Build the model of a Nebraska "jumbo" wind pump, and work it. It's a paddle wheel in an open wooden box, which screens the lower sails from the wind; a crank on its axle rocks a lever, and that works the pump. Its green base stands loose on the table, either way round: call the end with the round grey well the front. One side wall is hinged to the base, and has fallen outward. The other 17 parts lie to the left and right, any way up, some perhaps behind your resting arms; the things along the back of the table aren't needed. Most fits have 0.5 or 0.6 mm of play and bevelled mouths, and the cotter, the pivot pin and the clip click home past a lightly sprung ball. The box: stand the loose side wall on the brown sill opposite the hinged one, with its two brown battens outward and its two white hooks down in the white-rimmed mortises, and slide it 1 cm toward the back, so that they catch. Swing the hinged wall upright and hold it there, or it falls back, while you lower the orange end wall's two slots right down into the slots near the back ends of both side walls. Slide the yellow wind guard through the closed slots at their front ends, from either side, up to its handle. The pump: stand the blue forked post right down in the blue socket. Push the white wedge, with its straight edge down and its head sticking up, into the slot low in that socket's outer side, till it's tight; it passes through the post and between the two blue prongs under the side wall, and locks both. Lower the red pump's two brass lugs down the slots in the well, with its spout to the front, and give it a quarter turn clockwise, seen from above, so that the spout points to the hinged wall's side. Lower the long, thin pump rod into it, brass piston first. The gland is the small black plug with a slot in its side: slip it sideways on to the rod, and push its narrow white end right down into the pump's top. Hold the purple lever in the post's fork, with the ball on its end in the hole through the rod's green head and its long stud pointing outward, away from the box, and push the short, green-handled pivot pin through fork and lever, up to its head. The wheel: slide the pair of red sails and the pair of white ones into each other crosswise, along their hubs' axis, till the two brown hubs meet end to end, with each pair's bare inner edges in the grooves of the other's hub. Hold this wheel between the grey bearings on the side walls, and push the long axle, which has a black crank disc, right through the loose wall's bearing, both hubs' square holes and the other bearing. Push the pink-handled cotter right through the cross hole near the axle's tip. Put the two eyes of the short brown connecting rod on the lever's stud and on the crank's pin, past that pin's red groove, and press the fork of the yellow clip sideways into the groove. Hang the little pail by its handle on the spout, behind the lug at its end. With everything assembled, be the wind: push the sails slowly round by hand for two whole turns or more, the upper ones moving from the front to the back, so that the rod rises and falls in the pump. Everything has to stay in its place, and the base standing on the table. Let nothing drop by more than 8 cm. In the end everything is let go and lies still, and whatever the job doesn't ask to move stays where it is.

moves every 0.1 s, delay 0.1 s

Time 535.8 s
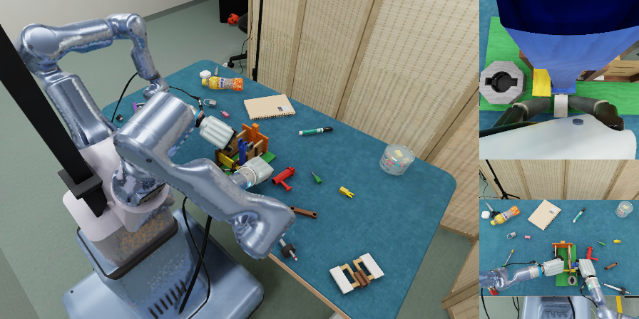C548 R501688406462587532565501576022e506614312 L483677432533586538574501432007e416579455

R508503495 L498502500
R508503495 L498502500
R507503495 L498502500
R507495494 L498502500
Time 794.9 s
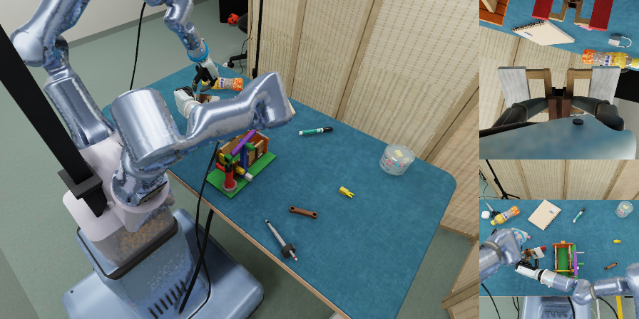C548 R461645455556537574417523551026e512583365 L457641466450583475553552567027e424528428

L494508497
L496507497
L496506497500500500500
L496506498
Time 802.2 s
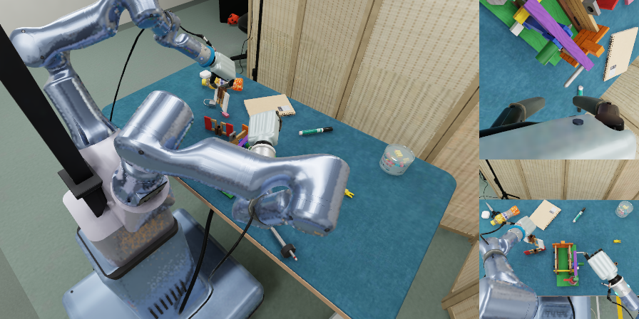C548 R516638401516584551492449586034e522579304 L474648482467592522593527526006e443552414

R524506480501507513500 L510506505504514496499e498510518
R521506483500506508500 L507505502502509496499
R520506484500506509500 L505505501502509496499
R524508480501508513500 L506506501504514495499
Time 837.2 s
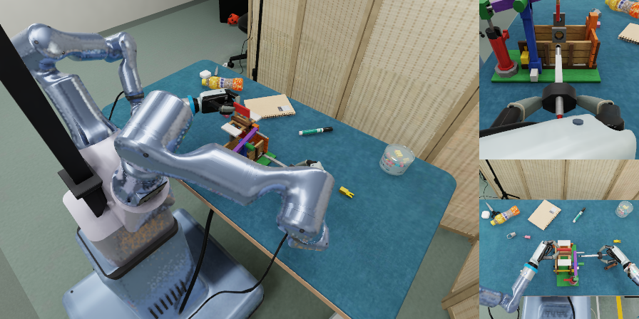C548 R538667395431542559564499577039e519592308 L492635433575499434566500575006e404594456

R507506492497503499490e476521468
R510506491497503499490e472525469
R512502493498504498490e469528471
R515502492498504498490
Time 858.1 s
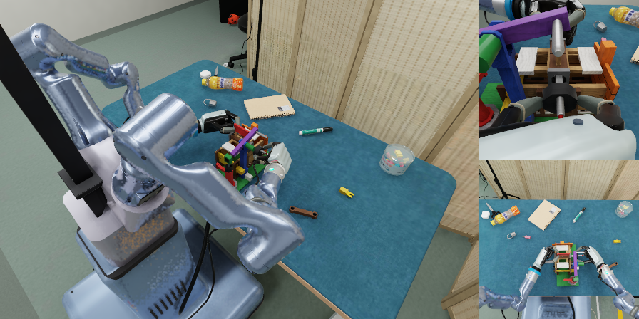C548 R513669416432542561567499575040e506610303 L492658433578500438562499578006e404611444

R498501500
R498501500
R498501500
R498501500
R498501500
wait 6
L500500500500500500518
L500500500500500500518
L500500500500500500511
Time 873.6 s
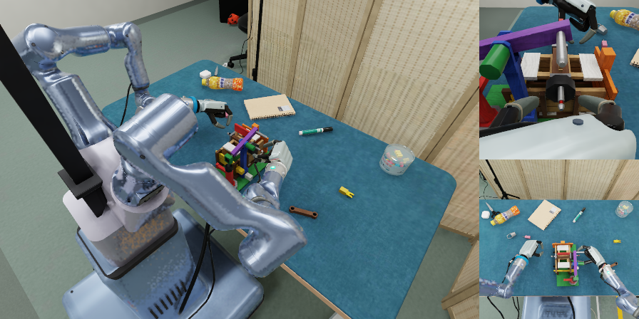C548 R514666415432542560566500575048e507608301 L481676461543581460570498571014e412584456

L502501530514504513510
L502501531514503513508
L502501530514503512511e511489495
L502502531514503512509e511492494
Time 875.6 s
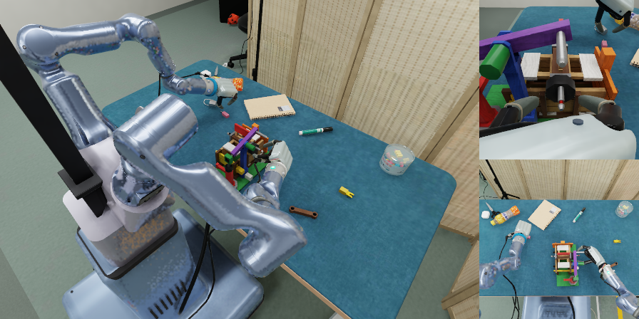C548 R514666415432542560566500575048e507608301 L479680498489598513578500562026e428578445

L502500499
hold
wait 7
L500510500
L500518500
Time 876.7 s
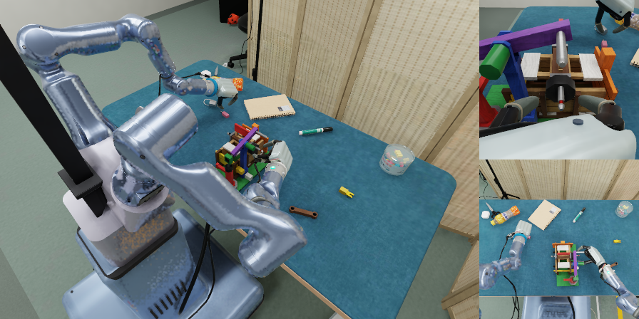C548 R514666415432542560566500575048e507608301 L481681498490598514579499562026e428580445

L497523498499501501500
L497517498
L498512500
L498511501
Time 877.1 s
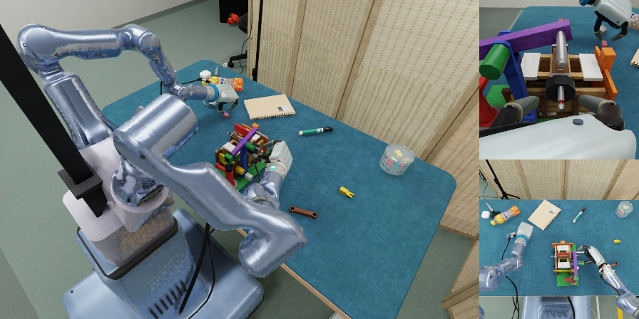C548 R514666415432542560566500575048e507608301 L480687497489598514579500561026e427586444

L497511500
L497510500
L498509500
L498509500
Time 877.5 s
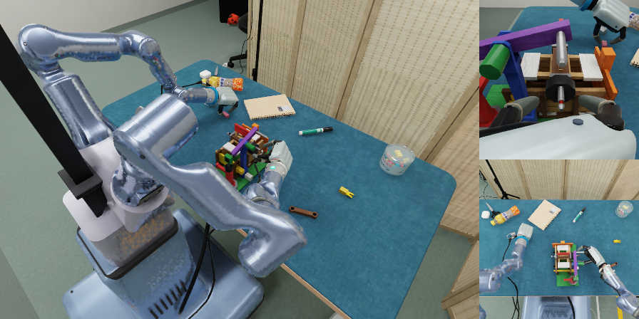C548 R514666415432542560566500575048e507608301 L480691498489598514579500561026e426590443

L498509500
L498506500
L498503500
L498501500
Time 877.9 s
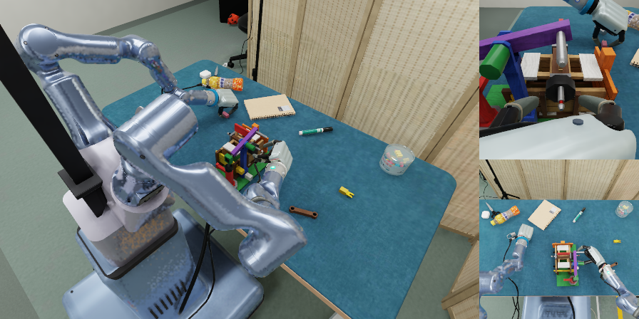C548 R514666415432542560566500575048e507608301 L480692497489598514579500561026e426592443

L498501501
hold
hold
hold
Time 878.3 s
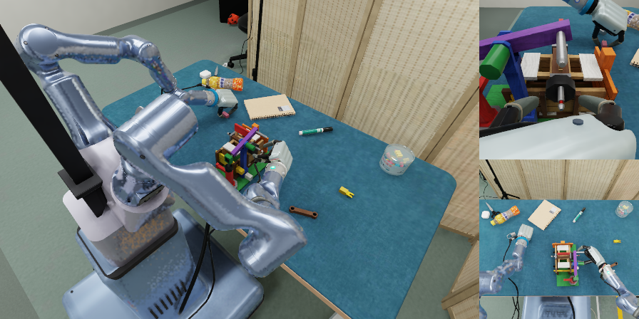C548 R514666415432542560566500575048e507608301 L480693498489598514579500561026e425592443

hold
L500500500500500500472
L500500500500500500472
L500500500500500500490
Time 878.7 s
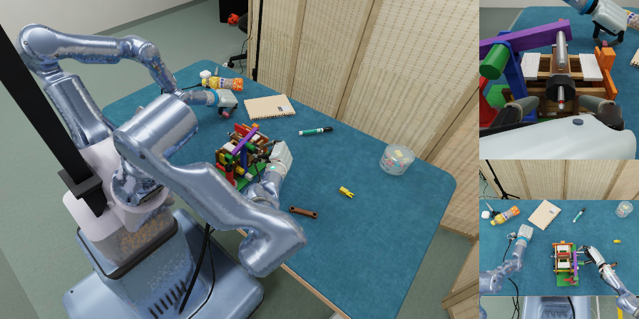C548 R514666415432542560566500575048e507608301 L480693498489598514579500561014e426591443

L500500500500500500490
L500500500500500500490
L500485500
L500470500
L505473503
L505486504
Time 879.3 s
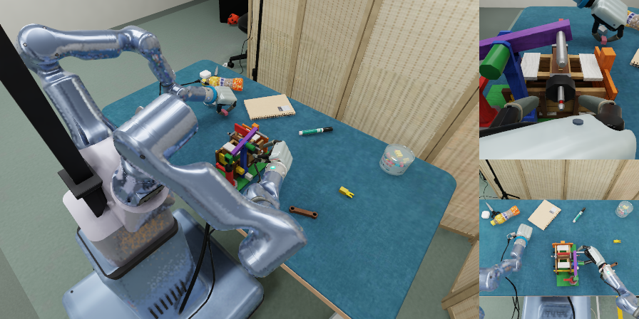C548 R514666415432542560566500575048e507608301 L479685498489598514579500561014e427586445

L501499499
hold
L502499499
L502499499
hold
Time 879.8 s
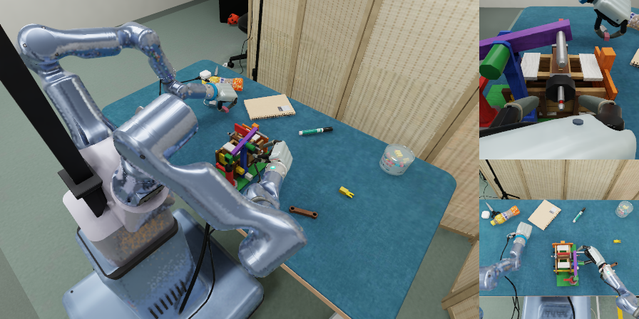C548 R514666415432542560566500575048e507608301 L479685498489598514579501561014e427583445

hold
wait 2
R509496489500500493500 L501490491495499496490
R519492478499500487500 L502480482490498491490
R518494481499501489500 L503480489493499492490
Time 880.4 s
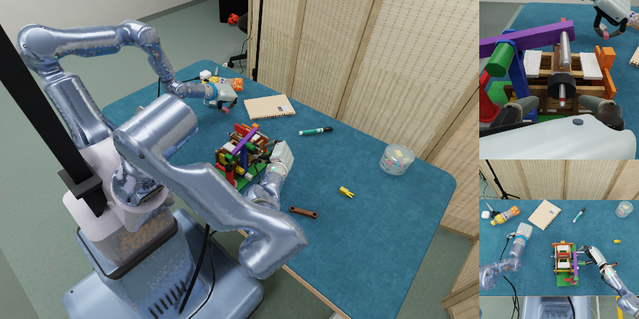C548 R518664410437549560566493575048e507605298 L480681493496600505578500562014e426579447

R517494480498500489500 L502483490493499492490
R519492477498499486500 L501485483490499491490
R519493479499500488500 L499489487492499493490
R517494479499500488500 L500488489492498492490
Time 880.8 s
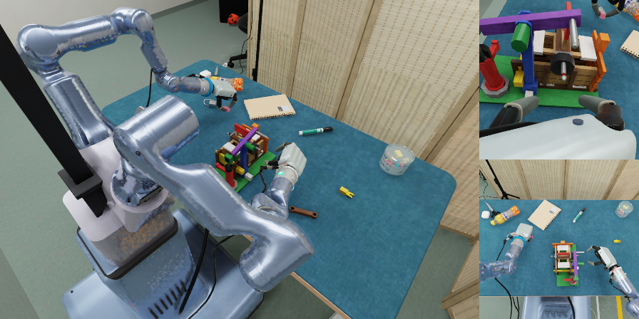C548 R524661403445559559564485575048e507600293 L481676487506600494577499563014e422573451

R519493476498500486500 L500487484490498490490
R518494479498500488500 L499490487492499492490
R517493479499500488500 L499490487492499492490
R520492476499500485500 L500488483490498491490
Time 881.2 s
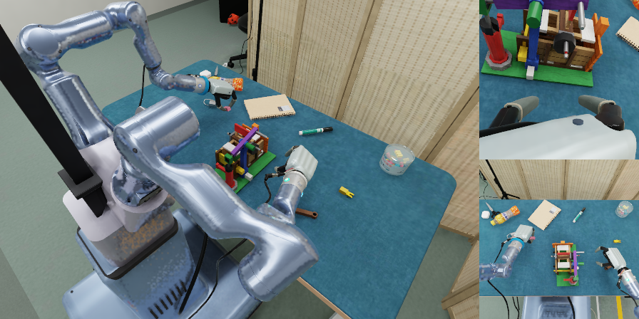C548 R531658395455568558560475576048e507596288 L482672481519596481576498565014e417571455

R518495479498501488500 L499490487492498493490
R518494479498500488500 L499491488492498492490e482501510
R521492475498500486500 L500489483490498490490e479504511
R519494478498500488500 L499492486492498492490
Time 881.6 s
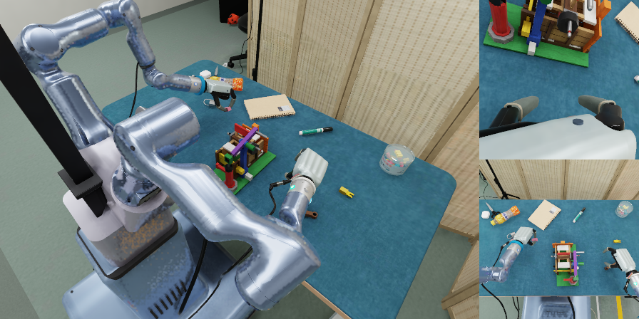C548 R540655385471578556554465577048e505592285 L483667473532589468574497567014e411571458

R517495478498500488500 L499492487492498492490
R520492476498500485500 L501490483489498490490
R518494479499500488500 L500492486492499493490
R508497490500500495500 L499491485491499492490
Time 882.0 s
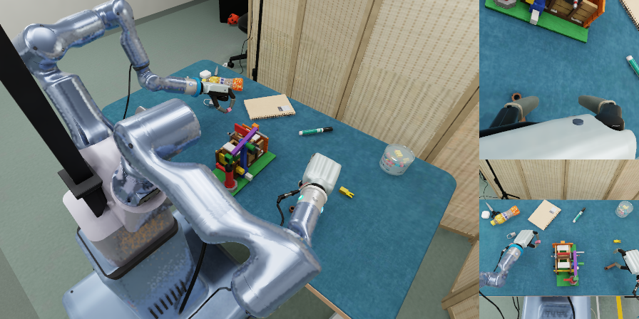C548 R546652378483582555548458577048e505589283 L483664468542581460572497569014e405573461

R501500497 L501488480488498488490
L500489477487498487490
L500490476486498488490
L500491475486498488490
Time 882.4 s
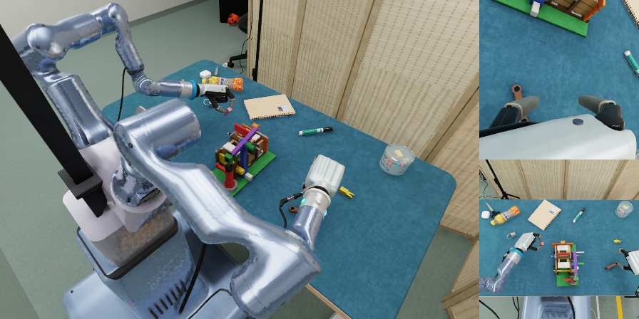C548 R546652377484582555547458577048e504589282 L485658458558561446570498572014e399579462

L501491475486497487490e482525500
L501492474486497487490e482528498
L501492474486498488490
L500496485492499493490
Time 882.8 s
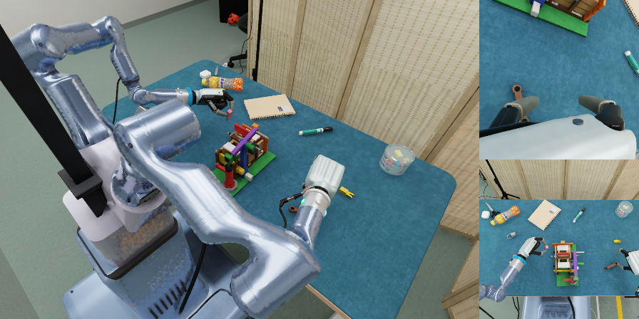C548 R546652377484582555547458577048e504589282 L485654449567541439567500574014e394587461

L500497487493499493490
L501495487491498492490
L500497483491499493490
L500499491496499496490
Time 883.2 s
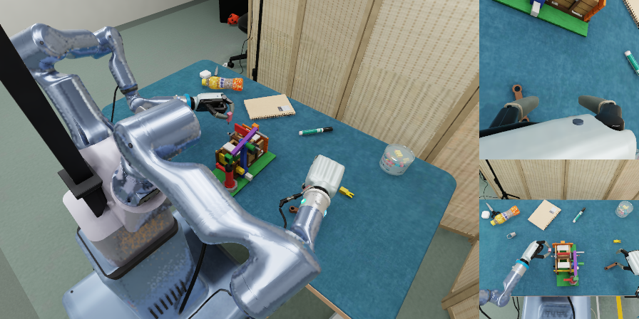C548 R546652377484582555547458577048e504589282 L486652443572527436566501575014e392594459

L500504495498499497490
L500506496497499497490
L499508494497499497490
L499508494497500498490
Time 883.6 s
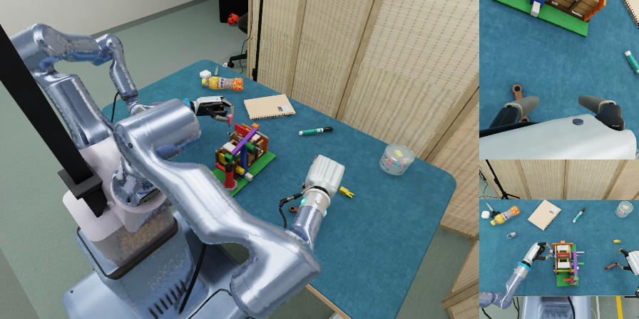C548 R546652377484582555547458577048e504589282 L486654441574522436565501576014e392598457

L499507494497500498490
L499507495498500498490
L499507495498499498490
L499504497
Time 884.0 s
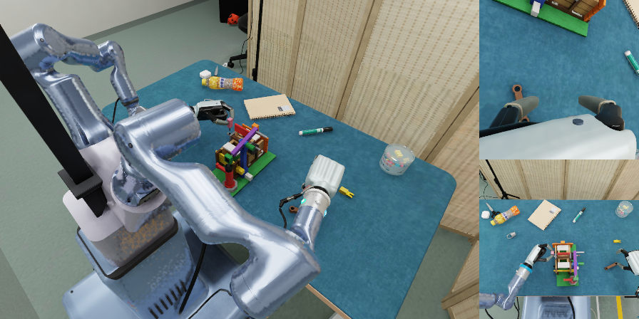C548 R546652377484582555547458577048e504589282 L486656440575518436565502576014e392601455

L499502498
hold
hold
L498502500
L497503500499501500490
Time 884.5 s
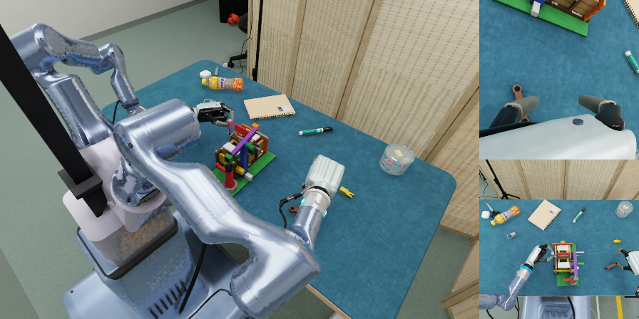C548 R546652377484582555547458577048e504589282 L486657440575517436565502576014e392603455

L497503500
L498502500
hold
hold
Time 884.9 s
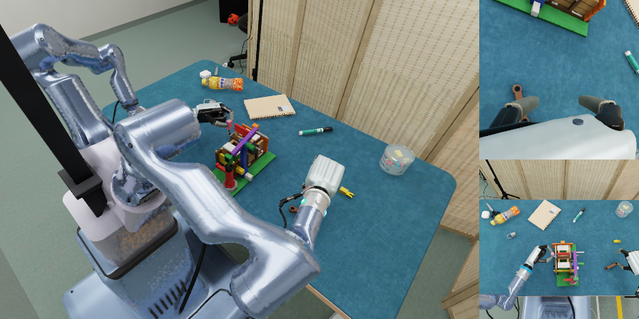C548 R546652377484582555547458577048e504589282 L485657440574517435565502576014e392603455

hold
L500501501
L500501502
hold
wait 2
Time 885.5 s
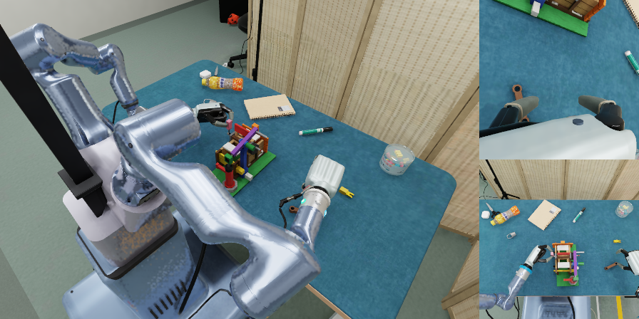C548 R546652377484582555547458577048e504589282 L485657440574518435565502576014e392603455

hold
L501500499501500501490
hold
L502499499
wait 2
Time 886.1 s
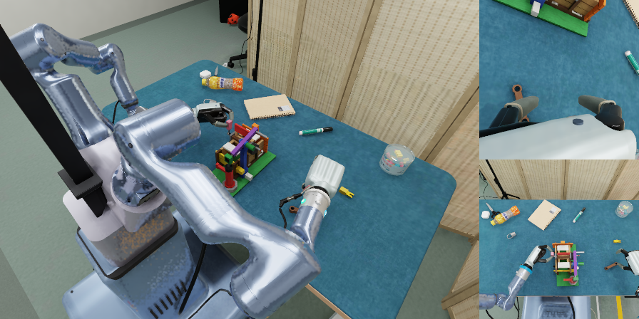C548 R546652377484582555547458577048e504589282 L486657440574518436565502576014e392603455

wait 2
L500502499
L500504499
L500506499
L499507498499500500490
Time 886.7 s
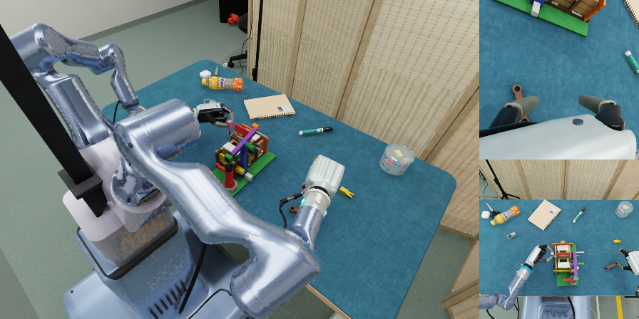C548 R546652377484582555547458577048e504589282 L486658440574519436565502576014e392603454

L499505499
L499502499
hold
hold
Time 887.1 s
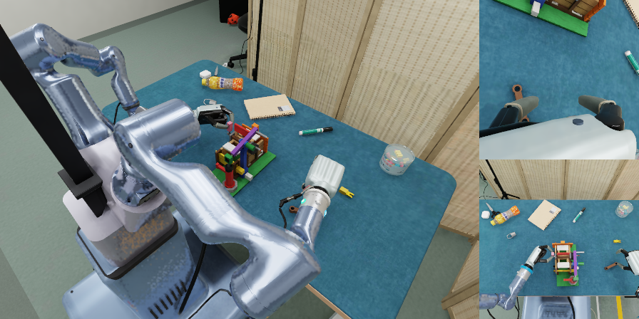C548 R546652377484582555547458577048e504589282 L486659440574518436565503576014e392604454

L499504499
L499507499
L499508499
L499509499
L499509499
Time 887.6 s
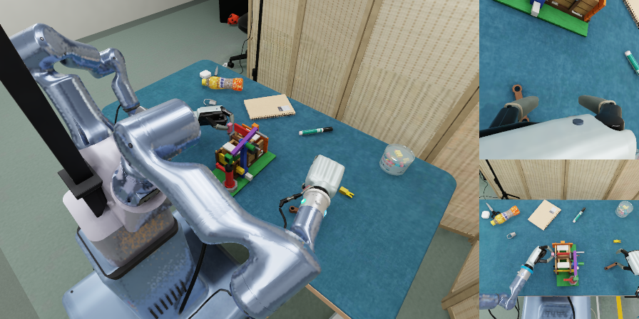C548 R546652377484582555547458577048e504589282 L486662440574518436565502576014e392606453

L499508499
L499504499
L498504499
L498504499
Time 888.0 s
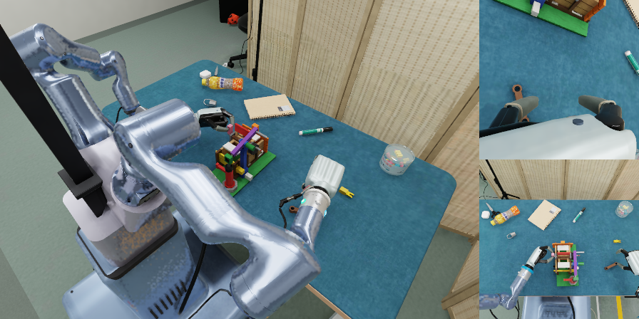C548 R546652377484582555547458577049e504589282 L486662440575517436565502576014e393607452

L498504499
L498504499
L498504499
L499504499
L499504499
L499504499
L499504499
L499504499
L499504499
L499504499
L499502500
L499501500500500500490
L499501500500500500519
L499501500500500500519
L500501500500500500515
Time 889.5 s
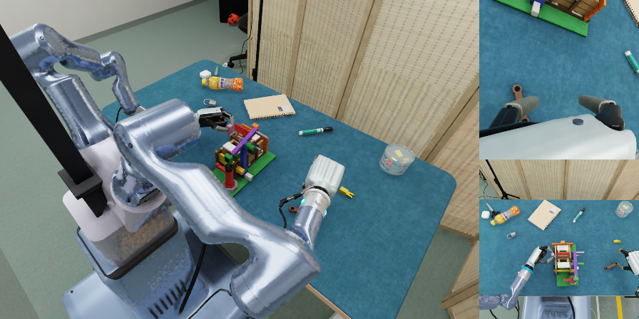C548 R546652377484582555547458577049e504589282 L486663439574518435565502576023e392607452

L501499501500500500505
L501498500
L501498500
L501498501
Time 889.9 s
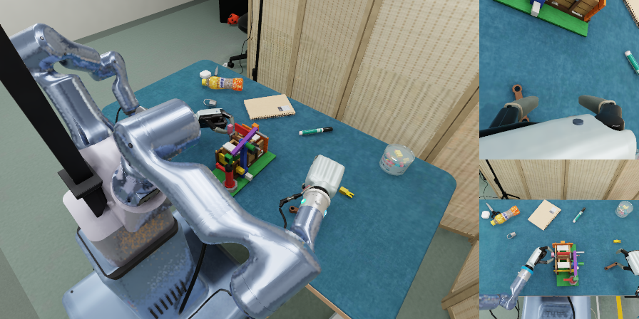C548 R546652377484582555547458577049e504589282 L486663439574518435565503576024e392607452

L496497505
L492497508
L491498508
L494500504
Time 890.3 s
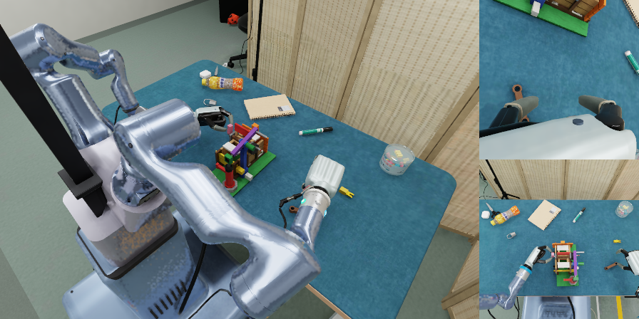C548 R546652377484582555547458577049e504589282 L484662442574518436565502576024e391606453

L495500503
L494499503
L493499505
L493499505
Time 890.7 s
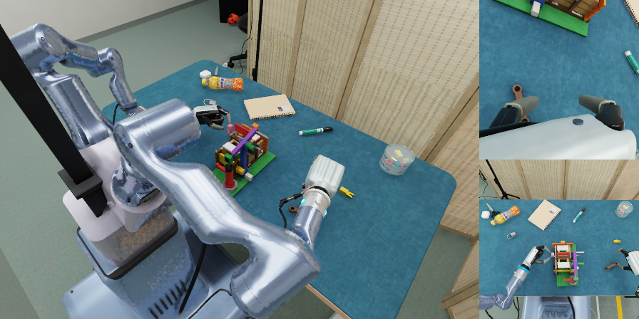C548 R546652377484582555547458577049e504589282 L482662443574518435565502576024e390605454

L493499504
L495500502
L498500501
hold
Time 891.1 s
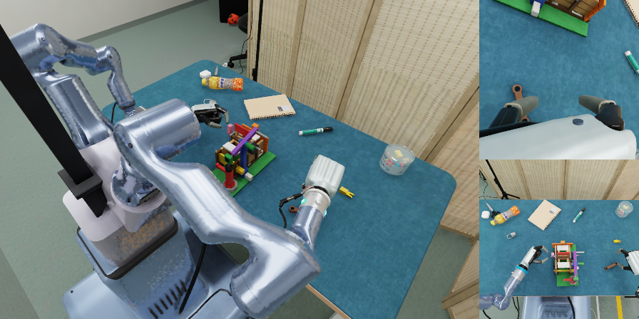C548 R546652377484582555547458577049e504588281 L480661444574518435565502576024e389604454

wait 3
R505490502496502495496
R510480503492503489500
R512486502490504488494
R511501499488504489500
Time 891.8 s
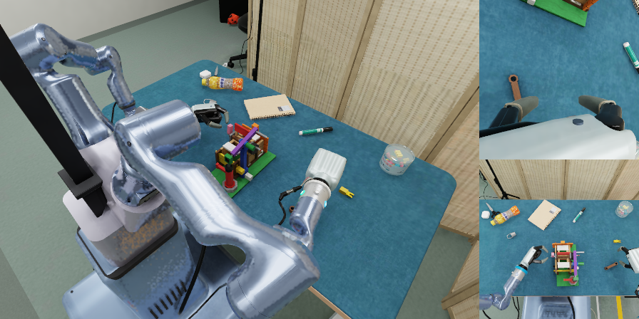C548 R550648378501590544543460581046e502588279 L480661444574518435565502576024e389604454

R507512498487503491493
R505514498487503491495
R503519496486502492493
R500522495486501493495
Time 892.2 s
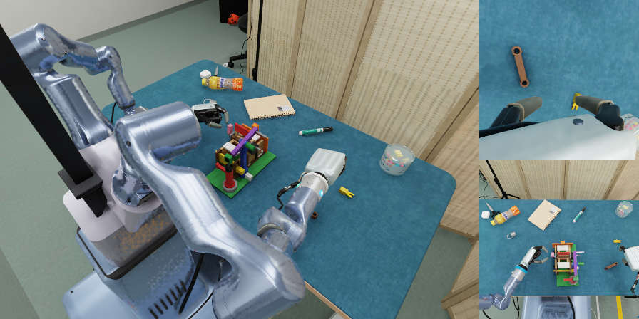C548 R553654376518596523539472587036e496594278 L480661444574518435565502576024e389604454

R498526494486500493495
R495528494486499495500
R492530493486498496500
R491528494488498498500
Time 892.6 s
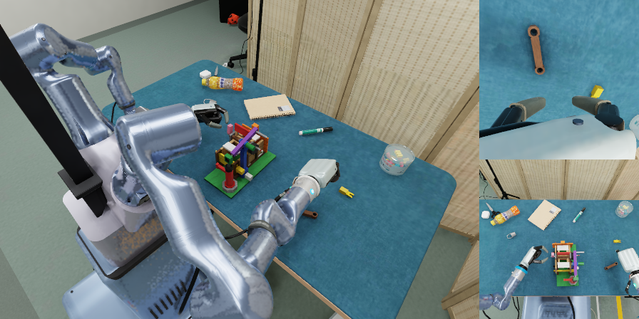C548 R552664373528596504534486593032e490602279 L480661444574518435565502576024e389604454

R493521496492499499500
R495518498494500500500e519489503
R496516499496500500500
R497516498496499499500
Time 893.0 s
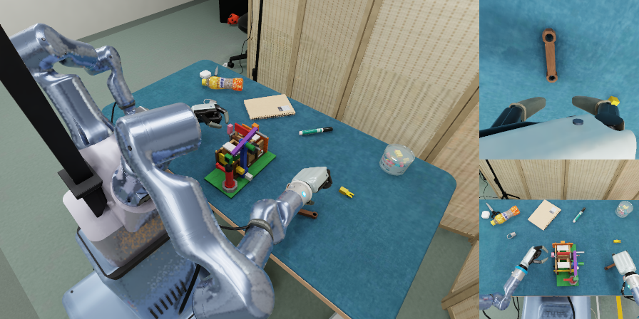C548 R550673371531595494533495594032e491604281 L480661444574518435565502576024e389604454

R498513498497499499500
R498510500498499499500
R498508500498499499500e504500503
R498508499498499500500e506498502
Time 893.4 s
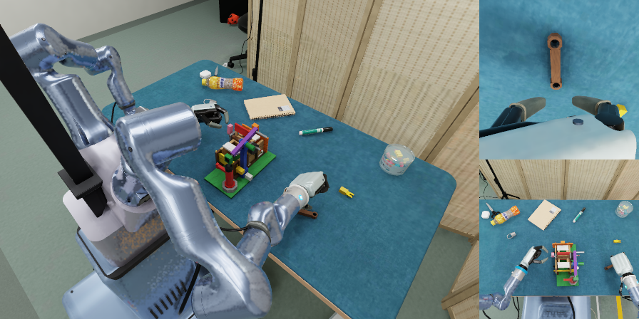C548 R549677371532595492532497595032e491606282 L480661444574518435565502576024e389604454

R500507499497499499500
R500507499
R499506500
R499503500
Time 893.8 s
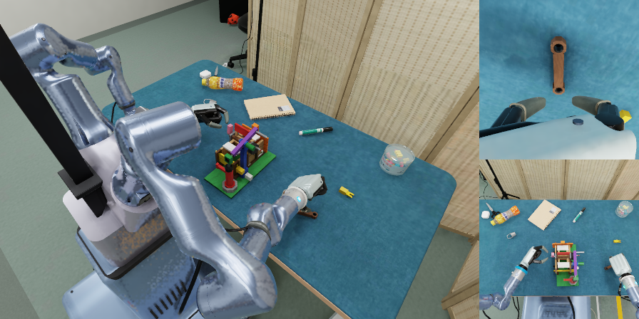C548 R549679371533594490531500595032e492606283 L480661444574518435565502576024e389604454

hold
hold
hold
R501511500
R501519500
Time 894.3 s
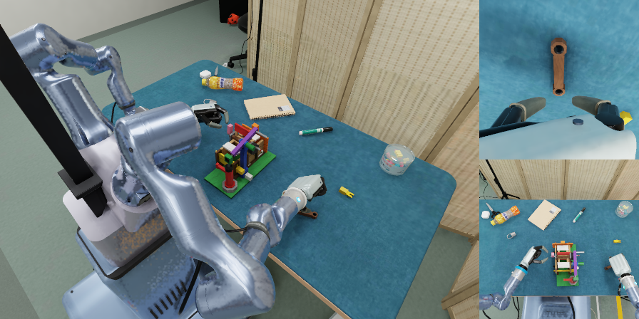C548 R549681371532594491532499595032e492607284 L480662444574518435565502576024e389604454

R501520498
R501512501498498498500
R502509501
R502508501
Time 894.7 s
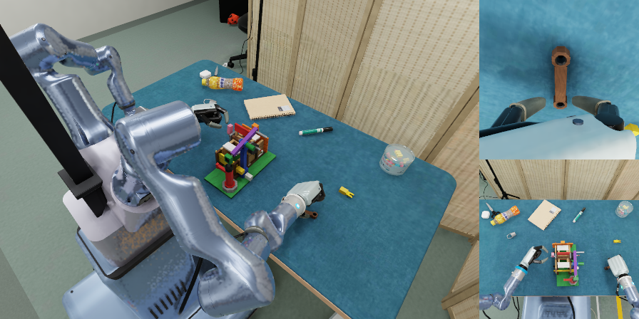C548 R550688370532594489531500595032e493609286 L480662444574518435565502576024e389604454

R503508500
R503507500
R503506500
R502506501
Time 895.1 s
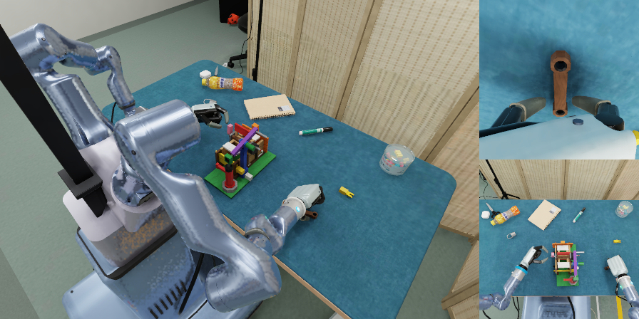C548 R550690370532594489531501595032e495609288 L480662444574518435565502576024e389604454

R502506501
R501503501
hold
hold
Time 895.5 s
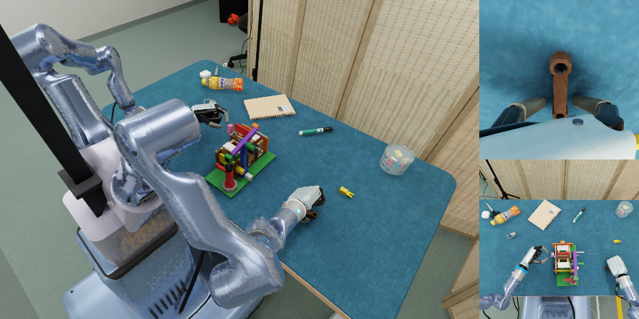C548 R551692370533594489531501595031e496609289 L480662444574518435565502576024e389604454

hold
R500500501500500500471
R500500501500500500471
R500500500500500500491
